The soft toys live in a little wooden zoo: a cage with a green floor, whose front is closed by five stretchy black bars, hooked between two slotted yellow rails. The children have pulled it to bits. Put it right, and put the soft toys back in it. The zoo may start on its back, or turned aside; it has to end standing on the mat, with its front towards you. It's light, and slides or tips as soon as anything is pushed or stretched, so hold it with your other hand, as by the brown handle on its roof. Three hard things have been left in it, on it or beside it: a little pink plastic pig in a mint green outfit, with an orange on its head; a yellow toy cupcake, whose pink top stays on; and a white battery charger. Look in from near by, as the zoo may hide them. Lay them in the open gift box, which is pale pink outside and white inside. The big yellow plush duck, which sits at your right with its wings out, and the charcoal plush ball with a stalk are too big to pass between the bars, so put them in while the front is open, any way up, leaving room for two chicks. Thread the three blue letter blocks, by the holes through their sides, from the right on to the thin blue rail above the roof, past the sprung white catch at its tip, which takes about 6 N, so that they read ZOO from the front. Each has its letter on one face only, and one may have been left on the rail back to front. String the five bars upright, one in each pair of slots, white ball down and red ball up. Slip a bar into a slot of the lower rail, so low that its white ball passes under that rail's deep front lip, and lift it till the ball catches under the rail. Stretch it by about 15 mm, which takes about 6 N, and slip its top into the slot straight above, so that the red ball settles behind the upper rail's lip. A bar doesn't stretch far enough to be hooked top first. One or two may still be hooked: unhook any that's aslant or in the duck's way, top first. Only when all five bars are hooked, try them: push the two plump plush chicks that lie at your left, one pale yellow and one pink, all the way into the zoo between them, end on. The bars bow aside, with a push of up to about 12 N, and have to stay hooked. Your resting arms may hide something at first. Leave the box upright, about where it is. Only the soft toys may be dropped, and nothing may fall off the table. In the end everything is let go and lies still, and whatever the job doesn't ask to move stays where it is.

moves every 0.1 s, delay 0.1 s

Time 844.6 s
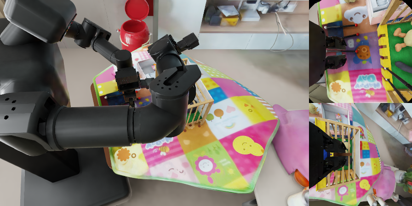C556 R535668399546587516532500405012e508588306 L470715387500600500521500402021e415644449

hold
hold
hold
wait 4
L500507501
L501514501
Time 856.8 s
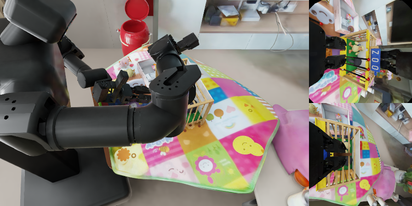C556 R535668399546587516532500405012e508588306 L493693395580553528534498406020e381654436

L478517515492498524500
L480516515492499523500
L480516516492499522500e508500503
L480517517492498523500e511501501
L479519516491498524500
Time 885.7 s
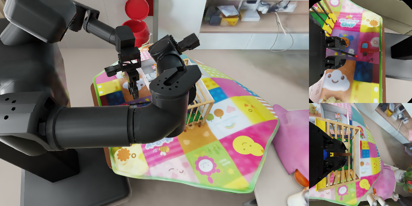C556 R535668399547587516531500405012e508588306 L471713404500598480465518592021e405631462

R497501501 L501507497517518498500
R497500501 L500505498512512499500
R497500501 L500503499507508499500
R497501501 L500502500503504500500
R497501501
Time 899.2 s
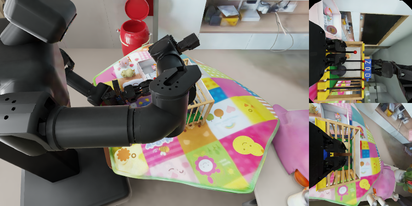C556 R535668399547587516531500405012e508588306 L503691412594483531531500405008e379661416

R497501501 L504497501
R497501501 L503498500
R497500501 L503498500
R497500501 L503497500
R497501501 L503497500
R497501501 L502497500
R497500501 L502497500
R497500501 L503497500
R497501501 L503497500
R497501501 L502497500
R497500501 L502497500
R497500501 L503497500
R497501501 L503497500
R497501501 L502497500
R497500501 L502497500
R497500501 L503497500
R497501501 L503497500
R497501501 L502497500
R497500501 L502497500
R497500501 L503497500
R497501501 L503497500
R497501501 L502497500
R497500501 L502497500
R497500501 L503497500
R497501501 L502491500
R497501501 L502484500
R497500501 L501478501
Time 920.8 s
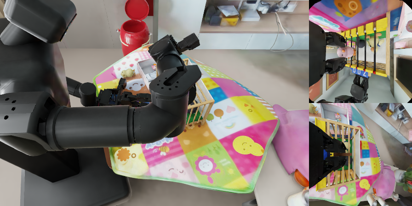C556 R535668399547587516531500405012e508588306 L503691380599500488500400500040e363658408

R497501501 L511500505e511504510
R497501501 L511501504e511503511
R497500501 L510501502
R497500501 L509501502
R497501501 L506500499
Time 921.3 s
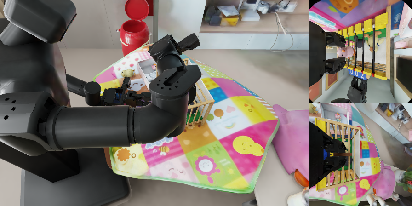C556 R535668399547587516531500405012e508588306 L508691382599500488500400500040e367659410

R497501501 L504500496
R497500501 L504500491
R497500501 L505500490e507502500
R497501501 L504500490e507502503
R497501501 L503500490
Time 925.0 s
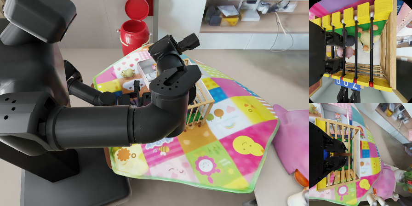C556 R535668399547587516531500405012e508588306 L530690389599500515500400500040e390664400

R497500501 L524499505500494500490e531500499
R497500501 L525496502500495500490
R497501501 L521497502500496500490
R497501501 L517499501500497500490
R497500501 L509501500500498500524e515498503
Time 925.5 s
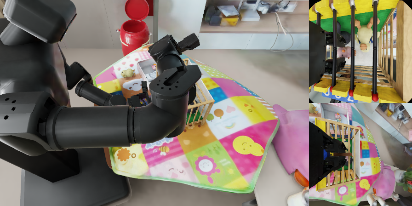C556 R535668399547587516531500405012e508588306 L541690393597501526501400500040e402664398

R497500501 L503499496500500499524e508499505
R497501501 L501500493501502500521
R497501501 L500502495500502500510
R497500501 L500501496
R497500501 L499501496
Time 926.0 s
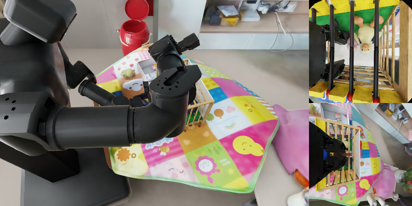C556 R535668399547587516531500405012e508588306 L542690393596500526500400500063e405664399

R497501501 L499501496
R497501501 L500501496
R497500501 L492502494
R497500501 L485502492
R497501501 L473503488
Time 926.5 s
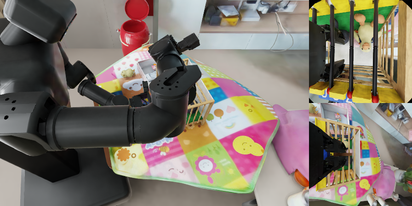C556 R535668399547587516531500405012e508588306 L539689393596499527499400500063e402664399

R497501501 L466503486e477502508
R497500501 L462505484e476501510
R497500501 L463503484
R497501501 L462503485
R497501501 L462503485
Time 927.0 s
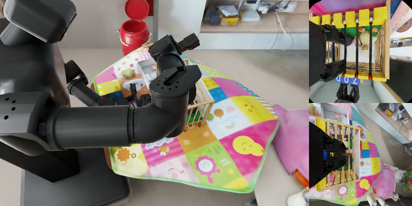C556 R535668399547587516532500405012e508588306 L522689389596499527499400500063e391664402

R497500501 L469503486
R497500501 L477503488
R497501501 L488501492e496499504
R497501501 L495502494e502500504
R497500501 L500500495
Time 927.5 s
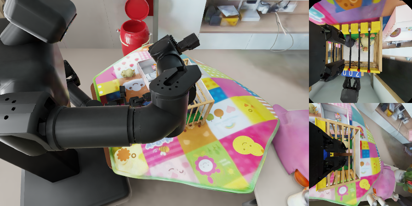C556 R535668399547587516532500405012e508588306 L512690386596500526500400500063e383664403

R497500501 L500500495
R497501501 L500500495
R497501501 L500500495
R497500501 L500500497
R497500501 L500501497
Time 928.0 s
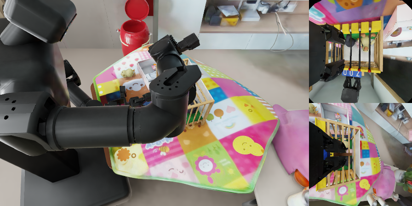C556 R535668399547587516532500405012e508588306 L512690385597500526500400500063e383664404

R497501501 L499501497
R497501501 L499500498
R497500501 L500500498
R497500501 L500501498
R497501501 L500501498
R497501501 L500501498
R497500501 L500501498
R497500501 L500501498
R497501501 L500500498
R497501501
R497500501
R497500501
R497501501
R497501501
R497500501
R497500501
R497501501
R497501501 L494501503503500501500
R497500501 L489502507506501502500
R497500501 L474505519512502505500
R497501501 L463506527517503507500
R497501501 L453508533522505509500
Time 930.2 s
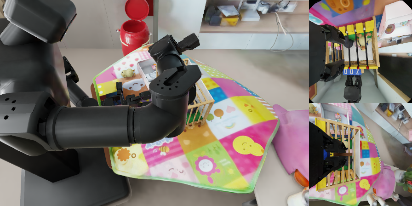C556 R535668399547587516532500405012e508588306 L504691391597502523506401484063e377660413

R497500501 L449508535524506510500
R497500501 L447508538525506510500
R497501501 L447508537525506509500
R497501501 L447509537525505509500e467464536
R497500501 L447510538525505510500e469462532
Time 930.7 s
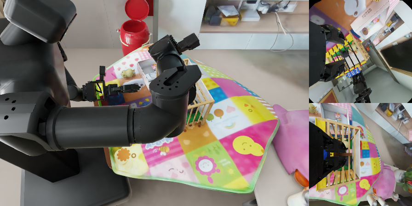C556 R535668399547587516532500405012e508588306 L478694410598510516517421442063e363647437

R497500501 L450512542525505511500
R497501501 L454513545525506510500
R497501501 L460516547525506510500
R497500501 L463519549526505510500
R497500501 L467520552526506509500e495475516
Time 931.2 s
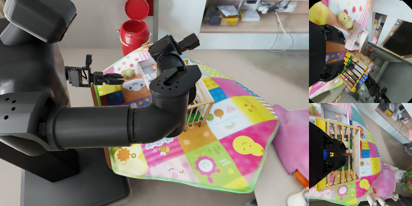C556 R535668399547587516532500405012e508588306 L455701432597521513522458412063e356630451

R497501501 L469522554525506510500e496479513
R497501501 L473521551523505509500
R497500501 L476518545521504508500
R497500501 L484513531514503506500
R497501501 L490508520509502503500
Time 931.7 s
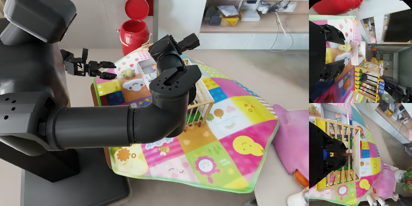C556 R535668399547587516532500405012e508588306 L443711455594530515517496402063e355622456

R497501501 L496503509504501501500
R497500501 L499500504
R497500501 L500499501
R497501501
R497501501
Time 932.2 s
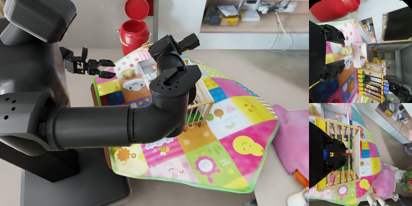C556 R535668399547587516532500405012e508588306 L441711457594531515516500401063e355623456

R497500501
R497500501
R497501501
R497501501
R497500501
R497500501
R497501501
R497501501
R497500501
R497500501
R497501501
R497501501
R497500501
R497500501
R497501501
R497501501
R497500501
R497500501
R497501501
R497501501
R497500501 L504505502
R497500501 L507510503
R497501501 L516518504
R497501501 L522524505
R497500501 L526520505500499500500
R497500501 L526515505
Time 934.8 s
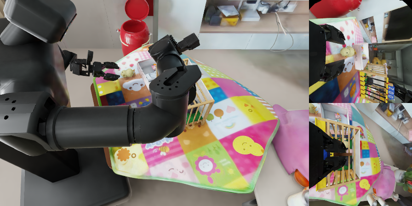C556 R535668399547587516532500405012e508588306 L449721459594532516517500401063e357630453

R497501501 L522509503
R497501501 L517507502
R497500501 L510503501500500499460
R497500501 L505500500500499499460
R497501501 L502500499500500500460
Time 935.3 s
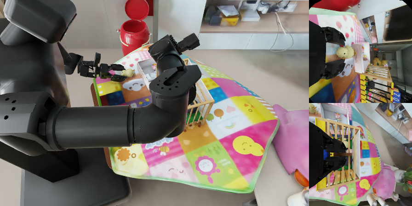C556 R535668399547587516532500405012e508588306 L455723461594531516517500401039e360634451

R497501501 L501500499500500500461
R497500501 L501500499500500500461
R497500501 L501500498500500500461
R497501501 L501500498
R497501501
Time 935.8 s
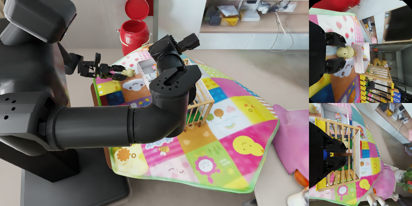C556 R535668399547587516532500405012e508588306 L455723461594531517517500402039e360634451

R497500501
R497500501
R497501501
R497501501
R497500501
R497500501
R497501501
R497501501
R497500501
R497500501
R497501501
R497501501
R497500501
R497500501
R497501501
R497501501
R497500501
R497500501
R497501501
R497501501
R497500501
R497500501
R497501501
R497501501 L499493500
R497500501 L498487500
R497500501 L496472499
R497501501 L495460497499501500490
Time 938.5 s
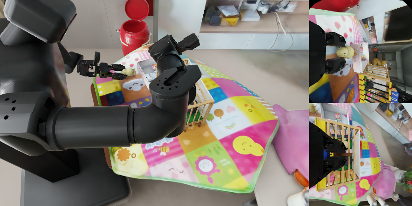C556 R535668399547587516532500405012e508588306 L455718460593531517518500402039e359630454

R497501501 L502460483492501498490
R497500501 L507467470486500497490
R497500501 L515478457479500496490
R497501501 L520487451474500496490
R497501501 L524489447472500496490
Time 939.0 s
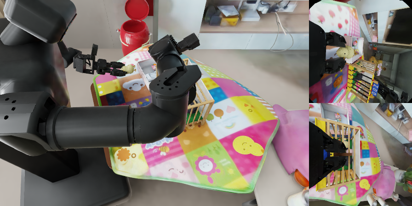C556 R535668399547587516532500405012e508588306 L461703444595529508517471406039e359622459

R497500501 L526488448473500495490e492519484
R497500501 L528488450473499494490e492524479
R497501501 L528488452473498495490
R497501501 L530488452473499495490
R497500501 L532488452473500494490
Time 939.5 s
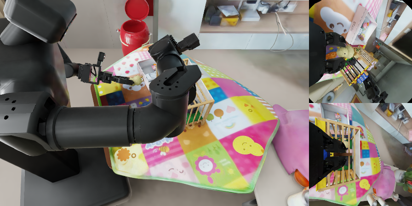C556 R535668399547587516532500405012e508588306 L475698417597522496513428432039e357633449

R497500501 L533490453473500494490
R497501501 L534489453473499495490e505533464
R497501501 L535489454473499495490e507533460
R497500501 L535489456473499494490
R497500501 L532491461476499495490
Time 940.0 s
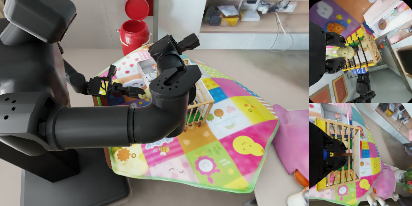C556 R535668399547587516532500405012e508588306 L492693392599508488505403475039e361648434

R497501501 L529492462478499496490
R497501501 L520495474484500497490
R497500501 L513497483490500498490
R497500501 L506500495496499499490e501504489
R497501501 L501500498e498501493
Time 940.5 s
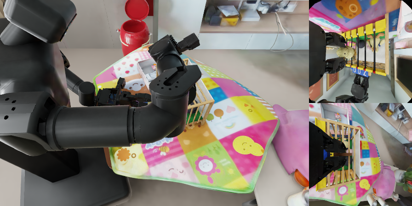C556 R535668399547587516532500405012e508588306 L501690379599500487500400500039e368656422

R497501501 L499502503
R497500501 L499501502
R497500501
R497501501
R497501501
R497500501
R497500501
R497501501
R497501501
R497500501
R497500501
R497501501
R497501501
R497500501
R497500501
R497501501
R497501501
R497500501
R497500501
R497501501
R497501501
R497500501
R497500501
R497501501 L504500501
R497501501 L507500502
R497500501 L511500504
R497500501 L512500504
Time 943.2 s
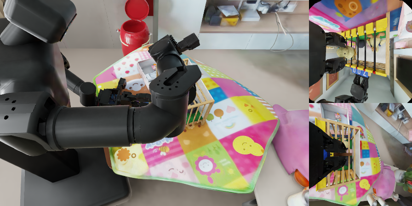C556 R535668399547587516532500405012e508588306 L503691381599500488500400500039e369657421

R497501501 L513500504
R497501501 L513500503
R497500501 L512500503
R497500501 L511499503
R497501501 L508499499
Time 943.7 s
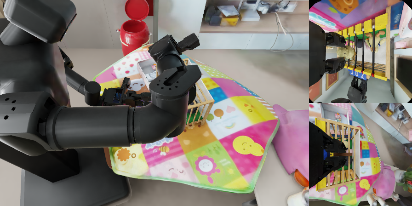C556 R535668399547587516532500405012e508588306 L508691382599500488500400500039e372659421

R497501501 L506499495
R497500501 L505499491
R497500501 L505499488
R497501501 L505499488
R497501501 L504499489
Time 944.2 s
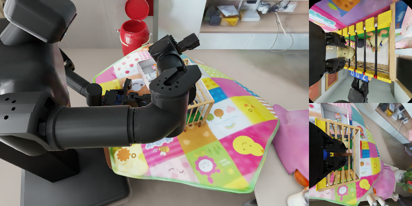C556 R535668399547587516532500405012e508588306 L510691379599500489500400500039e374660419

R497500501 L504499497
R497500501 L503499504500499500490
R497501501 L504500510500498500490e498500496
R497501501 L505500514500497500490
R497500501 L507500512500497501490
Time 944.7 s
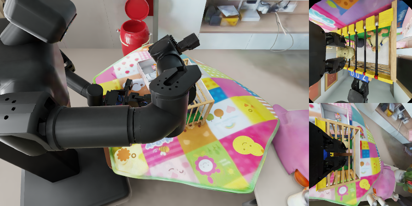C556 R535668399547587516532500405012e508588306 L512691381600500490500400500039e375660417

R497500501 L510500509500497501490
R497501501 L508499505
R497501501 L504498502
R497500501 L502499501
R497500501 L502499501
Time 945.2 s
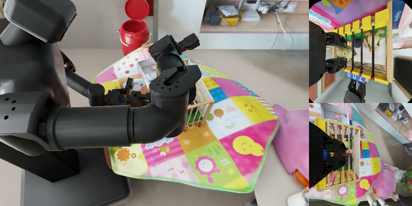C556 R535668399547587516532500405012e508588306 L514691383600501493501400500039e376661416

R497501501 L502499500
R497501501
R497500501
R497500501
R497501501
R497501501
R497500501
R497500501
R497501501
R497501501
R497500501
R497500501
R497501501
R497501501
R497500501
R497500501
R497501501
R497501501
R497500501
R497500501
R497501501
R497501501 L505500501500498500490
R497500501 L510500502500495500490
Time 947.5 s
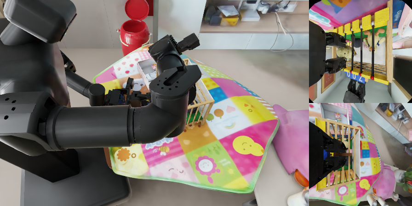C556 R535668399547587516532500405012e508588306 L515691383600501494501400500039e377661414

R497500501 L514499503500493499490
R497501501 L516499503500493499490
R497501501 L518498504500493500490
R497500501 L520497505500493500490
R497500501 L521497506500493499490e524504491
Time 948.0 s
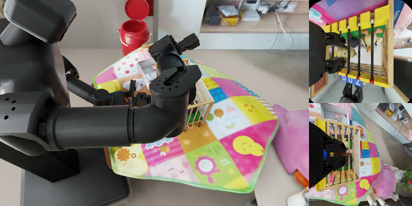C556 R535668399547587516532500405012e508588306 L523691386600501507501400500039e384663407

R497501501 L522497507500493499490e527503494
R497501501 L523497506501494499490
R497500501 L523496507500494499490
R497500501 L523497509500493500490
R497501501 L523497511500493500490
